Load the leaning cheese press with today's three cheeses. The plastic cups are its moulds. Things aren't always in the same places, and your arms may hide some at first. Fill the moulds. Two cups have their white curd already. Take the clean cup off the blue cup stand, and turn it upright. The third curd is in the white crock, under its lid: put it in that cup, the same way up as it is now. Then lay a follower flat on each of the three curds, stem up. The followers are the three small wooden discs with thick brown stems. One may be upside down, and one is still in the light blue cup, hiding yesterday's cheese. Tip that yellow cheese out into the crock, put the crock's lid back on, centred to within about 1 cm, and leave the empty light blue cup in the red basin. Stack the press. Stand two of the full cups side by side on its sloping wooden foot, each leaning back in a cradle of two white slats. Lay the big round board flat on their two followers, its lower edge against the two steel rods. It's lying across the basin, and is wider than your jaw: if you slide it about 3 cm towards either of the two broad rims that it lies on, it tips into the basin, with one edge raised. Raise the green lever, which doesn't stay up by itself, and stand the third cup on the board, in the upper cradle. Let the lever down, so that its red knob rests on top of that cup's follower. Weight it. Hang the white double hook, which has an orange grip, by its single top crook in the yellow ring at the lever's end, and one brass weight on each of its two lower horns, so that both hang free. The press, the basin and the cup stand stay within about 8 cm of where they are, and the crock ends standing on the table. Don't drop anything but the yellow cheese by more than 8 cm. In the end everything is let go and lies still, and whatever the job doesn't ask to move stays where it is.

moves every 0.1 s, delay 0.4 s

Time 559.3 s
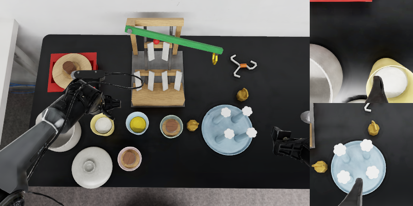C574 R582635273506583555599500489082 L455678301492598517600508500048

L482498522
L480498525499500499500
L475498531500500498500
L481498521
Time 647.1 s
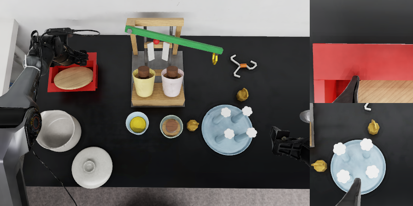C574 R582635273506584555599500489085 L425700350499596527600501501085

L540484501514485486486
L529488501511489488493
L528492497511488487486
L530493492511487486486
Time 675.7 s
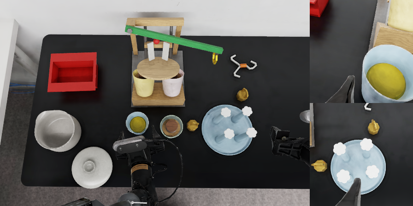C574 R582635273506584555599500489085 L486690284491552585598490516093

L498509495501505506500
L498506495501504504500
L499503496501503502500
L499501496
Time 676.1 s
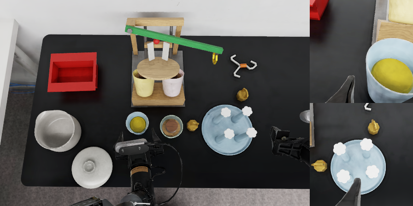C574 R582635273506584555599500489085 L485693284492550586599498511093

L499501497
L499501497
L499501497
L499501497
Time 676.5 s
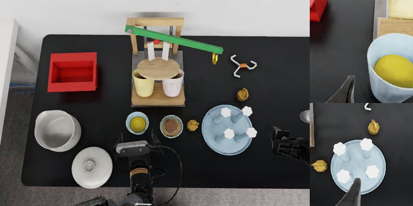C574 R582635273506584555599500489085 L485694283492549587600501508093

L499501497
L499501497
L499501497
L500501498
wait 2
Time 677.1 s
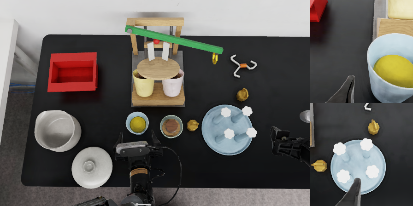C574 R582635273506584555599500489085 L485694283492549587600502508093

hold
L500505509
L500510516
L500510519
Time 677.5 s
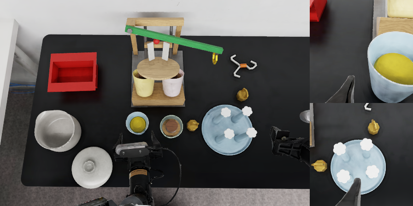C574 R582635273506584555599500489085 L485694282493549587600502507093

L500509520
L502508517
L502507515
L502506512
L502505509
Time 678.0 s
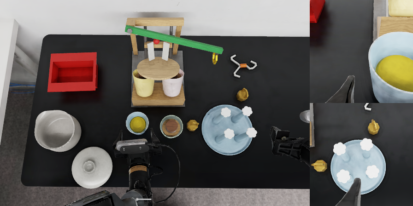C574 R582635273506584555599500489085 L484697286493548587600503506093

L502505508
L502505509
L502506510
L502506510
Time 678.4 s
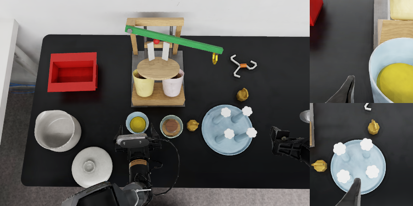C574 R582635273506584555599500489085 L484699290493548588600503506093

L502505507
L502503504
L502502503
L502502503
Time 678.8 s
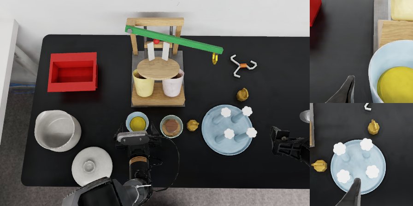C574 R582635273506584555599500489085 L484700292493548588600503506093

L501502503
L501501502
L501501502
L501501502
L501502502
L501502502
L501501502
L502500502
L502500502
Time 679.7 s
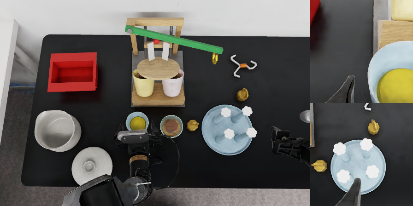C574 R582635273506584555599500489085 L484701293493548588600503506093

L501500502
L501501502
L501500502
L501501502
L501501502
L501500502
L501500502
L501501502
L501501502
L501500502
L501500502
L501501502
L501501502499500499467
L501500502499500499467
L501500501499500499480
L501501501499500499489
L501501501499500499489
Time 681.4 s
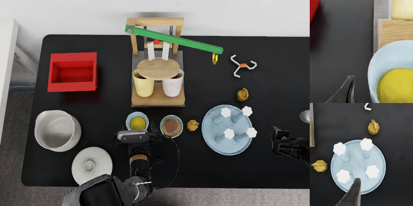C574 R582635273506584555599500489085 L484701293494548587600503506087

L501500501499500499489
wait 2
L498486503499500500490
L495471504498501501490
L485466511497505505490
L476465517497509509490
L466475520495512511490
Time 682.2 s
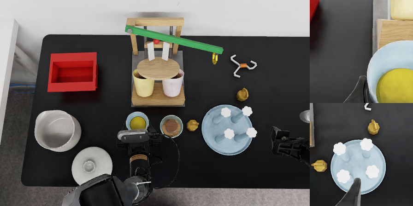C574 R582635273506584555599500489085 L485701293494549587600503505073

L464482520494515511490
L472488516495513508490
L472487512495514505490
L469485511494515503490
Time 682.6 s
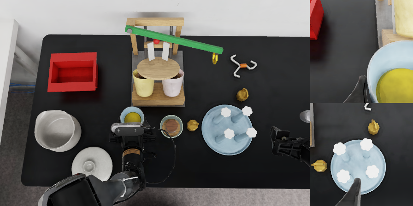C574 R582635273506584555599500489085 L479693296496553585600508500073

L476485508495513502490
L475482504495512501490
L472477499495512500490
L476479498496509499490
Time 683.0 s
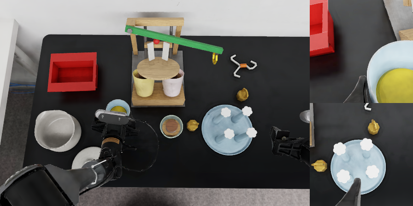C574 R582635273506584555599500489085 L468690301503560580598515484073

L472476493495508500490
L468472489493507501490
L463472484492505504490
L463475481491503506490
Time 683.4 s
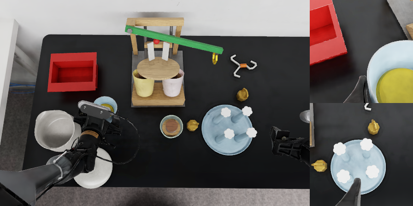C574 R582635273506584555599500489085 L458685302513567573594514470073

L466480481492501506490
L465484480492498509490
L466487480491496510490
L475490486494496509490
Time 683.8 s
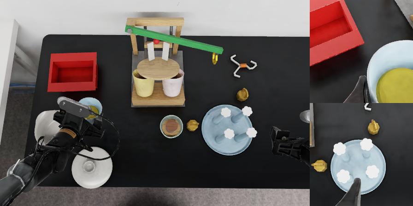C574 R582635273506584555599500489085 L449679299517572567592512463073

L478490490496495508490
L473488491497494511490
L467488487495492515490
L474490491496493512490
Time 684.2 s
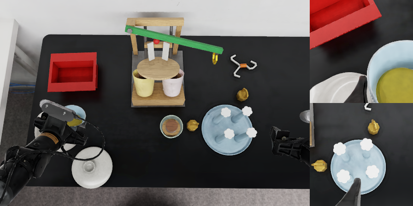C574 R582635273506584555599500489085 L437674290509582557591516461073

L472491490496492514490
L472491490495492515490
L469491489494491519490
L467492489494492521490
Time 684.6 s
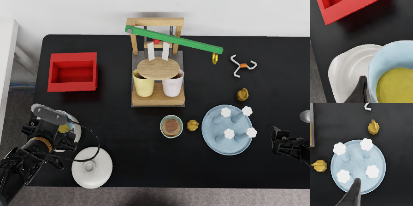C574 R582635273506584555599500489085 L428673285494586550590526466073

L469493491495493523490
L471495493495493524490
L474496496496495525490
L476495498497496525490
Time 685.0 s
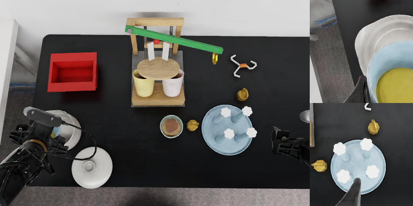C574 R582635273506584555599500489085 L418672280475587542587539471073

L479496502498498525490
L482498504499500526490
L486503506500502526490
L489507507501504526490
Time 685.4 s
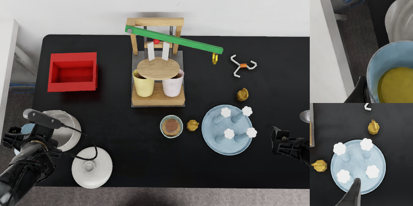C574 R582635273506584555599500489085 L411671277454582535578556472073

L492511506501504521490
L494510505501503515490
L495508503502502511490
L495505502501501509490
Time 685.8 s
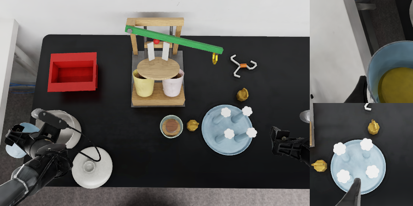C574 R582635273506584555599500489085 L406672278435568533561573470073

L496503501501501508490
L496502501501501507490
L496501501502501507490
L496501501502501507490
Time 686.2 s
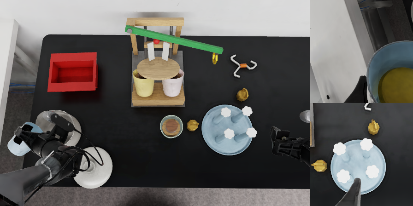C574 R582635273506584555599500489085 L405678280426557536547582466073

L496500501502501507490
L496497501501501506490
L496494500501501505490
L496493500501500505490
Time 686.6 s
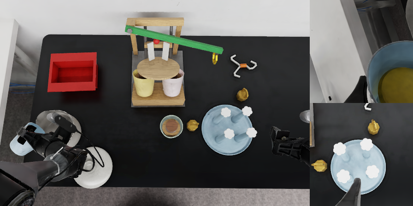C574 R582635273506584555599500489085 L405681280425555537544583466073

L496492500501500505490
L496492500501500505490
L496493500501500505490
L496493500501500505490
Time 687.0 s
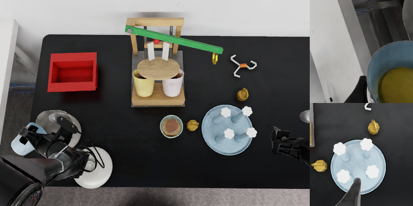C574 R582635273506584555599500489085 L405683280424553538542584465073

L496493500501500504490
L496492500502500504490
L496492500502500504490
L496492500502500504490
L496492500501500504490
L496492500501500504490
L497493500501500504490
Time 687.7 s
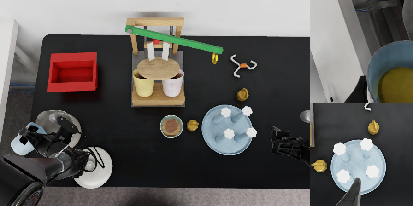C574 R582635273506584555599500489085 L405683280424553538541584465073

L497494500501500503490
L498494500501500503490
L498495500501500503490
L498495500501500503490
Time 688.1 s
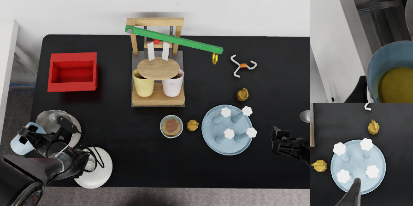C574 R582635273506584555599500489085 L405682280424552538541585466073

L497495500501500503490
L497495500
L497495499
L498495500
L498495500
L498495500
L497495499
L495494505498501504490
L493495511495502505490
L494494512490506507490
L496493513486509509490
L498494512483511510490
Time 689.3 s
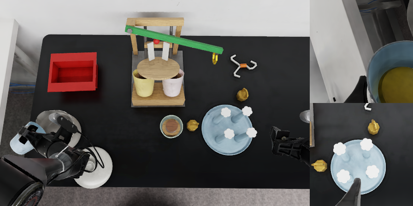C574 R582635273506584555599500489085 L404682281423551539540585466073

L500493511483511510490
L500493511482511510490
L501493510482511510490
L500493509482511510490
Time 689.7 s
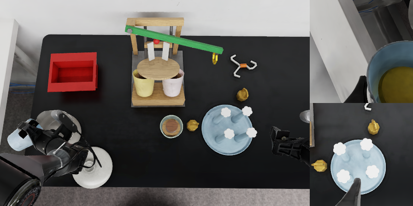C574 R582635273506584555599500489085 L404681284423551538531583453073

L500493508483510510490
L500493508483510510490
L501493508483510510490
L501493508482510510490
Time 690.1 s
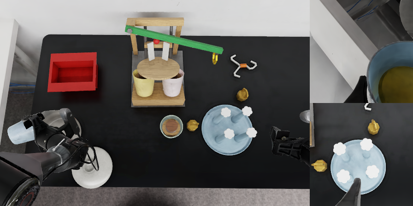C574 R582635273506584555599500489085 L405680287423551539514573433073

L501494508482510510490
L501494508482510510490
L501495507482510509490
L501497506482510509490
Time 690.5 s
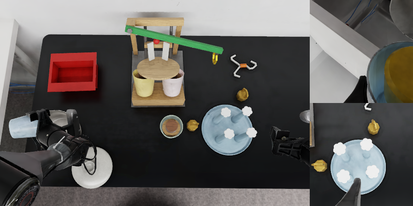C574 R582635273506584555599500489085 L406680290423551539499560420073

L501497506482510509490
L501498506482510509490
L501498506481510509490
L500499504487506506490
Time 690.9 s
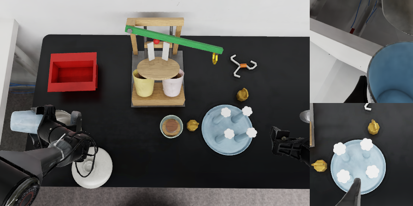C574 R582635273506584555599500489085 L407679293423550540479539410073

L498500502493502503490
L498500500
L498500500
L498500500
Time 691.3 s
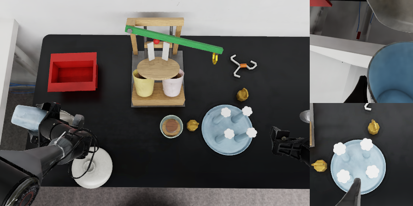C574 R582635273506584555599500489085 L409678295423551540465519408073

L498500500
L498500500
L498500500
hold
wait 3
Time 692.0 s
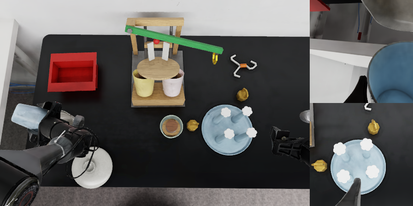C574 R582635273506584555599500489085 L409678295423551539463515408073

hold
L502489502501499497490
L503478504503496493490
L506475507506494487490
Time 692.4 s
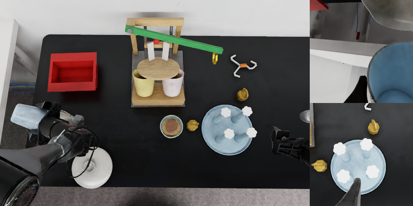C574 R582635273506584555599500489085 L408678295423551538464515408073

L509478509508492482490
L513485511509491479490
L515490512510492477490
L517493513510493476490
L517494514511493476490
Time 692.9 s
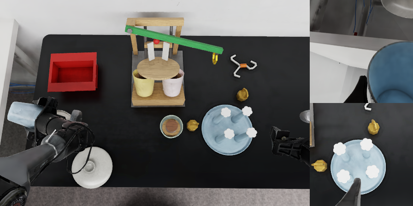C574 R582635273506584555599500489085 L408673296424555535471520406073

L518495516511493475490
L519495517512494475490
L520495519512494475490
L521496521513494476490
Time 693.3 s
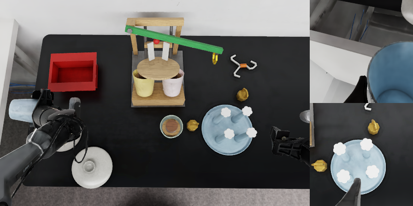C574 R582635273506584555599500489085 L411670299434568533488533407073

L520497523513494476490
L520497524514494476490
L519497525515493476490
L519496527516492476490
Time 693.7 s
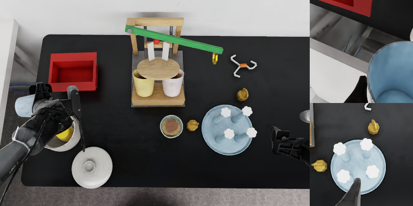C574 R582635273506584555599500489085 L415670303449579534507543410073

L518497529516492476490
L517498529516491476490
L515501529515491476490
L514502529515491476490
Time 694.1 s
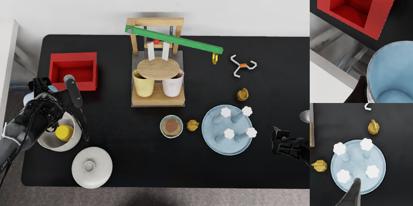C574 R582635273506584555599500489085 L419671307462584538523548415073

L513502530515490477490
L512502531516490477490
L511501531516490477490
L510501531516490477490
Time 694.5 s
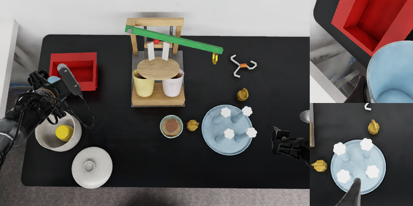C574 R582635273506584555599500489085 L422672314477585547543552426073

L509501530515490476490
L508500529515490476490
L507499529516491476490
L506497529516491476490
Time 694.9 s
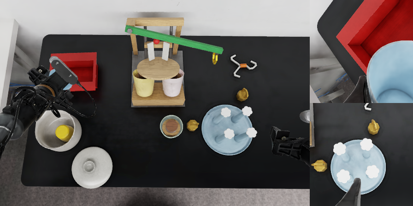C574 R582635273506584555599500489085 L424676323491582557565548441073

L506496528516491476490
L506495526516492476490
L506494525516493476490
L505493523515494478490
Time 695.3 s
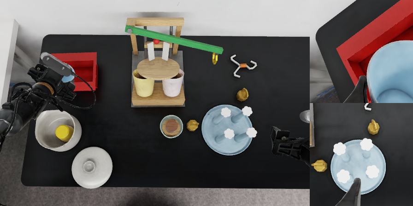C574 R582635273506584555599500489085 L424679330502575566581537455073

L505492519513496482490
L505492515511497486490
L505492514510498488490
L504493513510498488490
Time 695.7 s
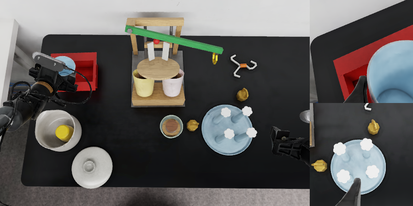C574 R582635273506584555599500489085 L425682336511565575592522468073

L503494513510498489490
L503494512510498489490
L503492511509498491490
L504490509508499493490
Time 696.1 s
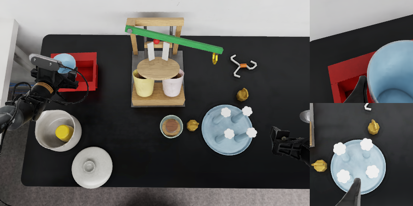C574 R582635273506584555599500489085 L425684339516558580596512473073

L504488507506500496490
L503487507506500497490
L503487506505500497490
L503487506505500497490
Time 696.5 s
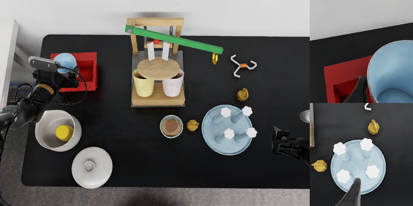C574 R582635273506584555599500489085 L425686341518553583597505476073

L503488506505500497490
L503488506505500497490
L503488505505500497490
L503488505505500497490
L503488505505500497490
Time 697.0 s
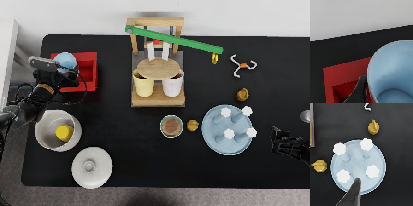C574 R582635273506584555599500489085 L426686341518553583597504476073

L503488505505500497490
L503488505505500497490
L502490505504501498490
L502492503503501499490
L501495502
L502496501
L501496501
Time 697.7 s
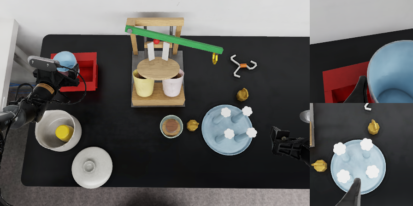C574 R582635273506584555599500489085 L426685342519550584597503476073

L501497501
L501497501
L502496501
L502496501
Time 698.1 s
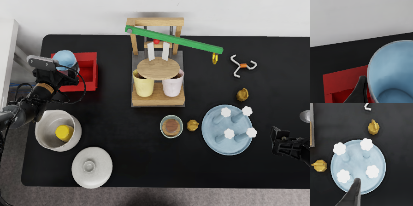C574 R582635273506584555599500489085 L426684343519549585597502477073

L502497501
L502497501
L502497501
L502497501
L502497501
L502497501
L502497501
L501498500
L501498500
L501498500
L501507500
L501516501
L500523501
L499527500
L499524500
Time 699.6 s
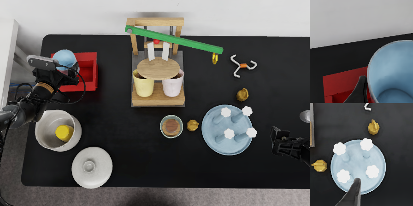C574 R582635273506584555599500489085 L426684343520549585597503476073

L498520501
L499514501
L499512501
L499511500
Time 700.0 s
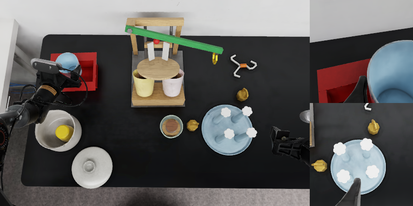C574 R582635273506584555599500489085 L426690343521548585597502475073

L499512500
L499510500
L499509500
L499510500
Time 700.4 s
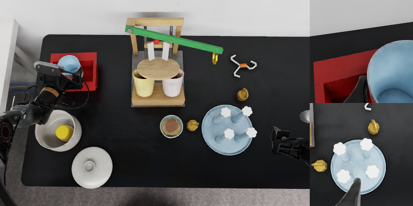C574 R582635273506584555599500489085 L426695343521548585597502475073

L499510500
L499508500
L499505499
L499503499
